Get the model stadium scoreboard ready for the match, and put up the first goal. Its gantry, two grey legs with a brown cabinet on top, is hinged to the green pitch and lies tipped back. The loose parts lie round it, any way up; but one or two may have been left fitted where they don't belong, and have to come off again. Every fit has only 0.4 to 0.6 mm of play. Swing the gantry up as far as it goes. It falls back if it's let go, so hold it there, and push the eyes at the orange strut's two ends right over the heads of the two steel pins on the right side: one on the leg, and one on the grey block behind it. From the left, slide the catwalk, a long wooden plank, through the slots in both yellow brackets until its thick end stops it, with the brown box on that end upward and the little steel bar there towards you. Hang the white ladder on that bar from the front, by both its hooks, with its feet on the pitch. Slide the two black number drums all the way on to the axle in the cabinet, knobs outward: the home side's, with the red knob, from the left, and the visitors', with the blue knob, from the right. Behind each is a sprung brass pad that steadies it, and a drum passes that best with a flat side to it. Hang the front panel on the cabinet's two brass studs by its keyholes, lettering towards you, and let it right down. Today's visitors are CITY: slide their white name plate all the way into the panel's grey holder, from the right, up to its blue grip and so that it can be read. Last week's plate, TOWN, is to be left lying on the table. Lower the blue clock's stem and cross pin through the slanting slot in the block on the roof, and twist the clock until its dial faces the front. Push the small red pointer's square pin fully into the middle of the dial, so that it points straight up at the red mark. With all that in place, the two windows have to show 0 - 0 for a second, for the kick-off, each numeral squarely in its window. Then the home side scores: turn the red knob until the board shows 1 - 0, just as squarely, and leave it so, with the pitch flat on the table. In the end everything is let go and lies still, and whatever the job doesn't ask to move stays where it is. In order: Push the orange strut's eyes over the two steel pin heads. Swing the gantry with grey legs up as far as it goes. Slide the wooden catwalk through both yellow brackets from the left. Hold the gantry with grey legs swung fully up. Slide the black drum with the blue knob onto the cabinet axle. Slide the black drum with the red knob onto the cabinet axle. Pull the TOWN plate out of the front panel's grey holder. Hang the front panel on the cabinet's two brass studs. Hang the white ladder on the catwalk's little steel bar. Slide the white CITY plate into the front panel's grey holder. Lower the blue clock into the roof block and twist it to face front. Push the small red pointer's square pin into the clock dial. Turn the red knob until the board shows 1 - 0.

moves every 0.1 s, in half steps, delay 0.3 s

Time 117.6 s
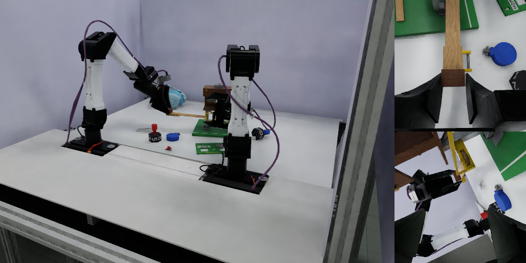C521 R516594571454533583490590458090 L475604599587539469471491405031

L489504511511486511490
L487504511513486511490
L487504511513486511490
L489504513511486511490
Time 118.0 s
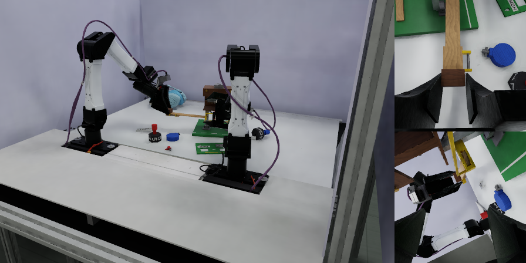C521 R516594571454533583490590458090 L475604598587539471472491404031

L489504513511486509490
L489504513511486509490
L489504513511486509490
L489504513513486511490
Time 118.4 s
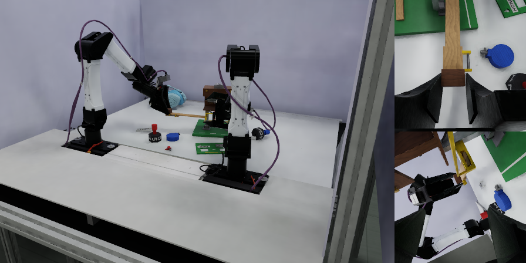C521 R516594571454533583490590458090 L475604597588540473474491404031

L489506511511488511490
L487506509511488509490
L487506511511488509490
L489506513511490509490
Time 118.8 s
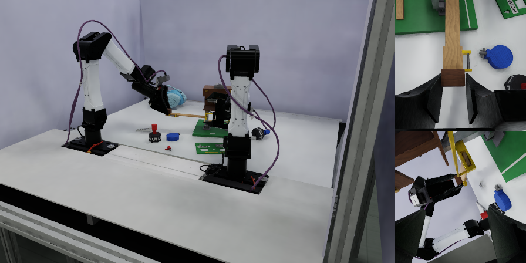C521 R516594571454533583490590458090 L475604596588540474476491403031

L489506515511490509490
L491506517511490509490
L491506517511490509490
L489506517511490509490
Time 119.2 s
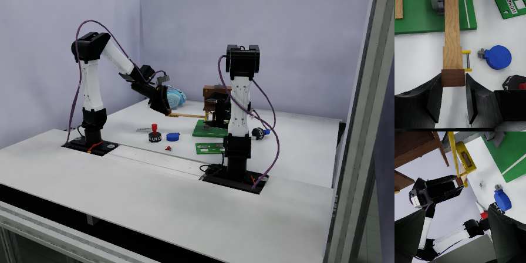C521 R516594571454533583490590458090 L474604595588540475477491403031

L491506517511490509490
L490506519511492509490
L490508519509492507490
L492510521509494507490
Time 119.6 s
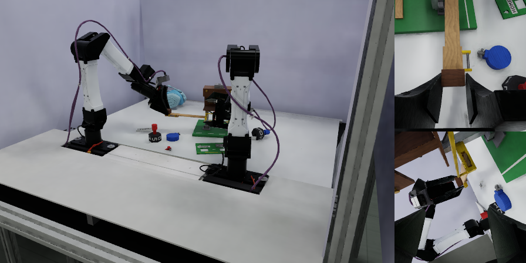C521 R516594571454533583490590458090 L474604594588541476477491403031

L492510519507494507490
L492510519507494507490
L492508519507494507490
L493508517507494507490
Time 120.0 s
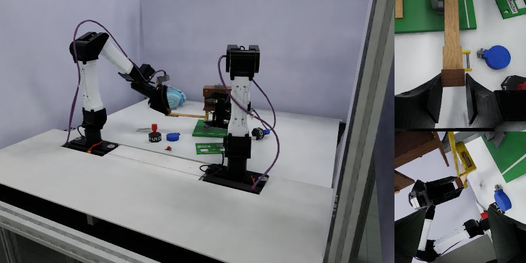C521 R516594571454533583490590458090 L474604594588541477478492403031

L495508516506494504490
L497506516506494504490
L497504516504494504490
L499504516504494502490
L499502514504496502490
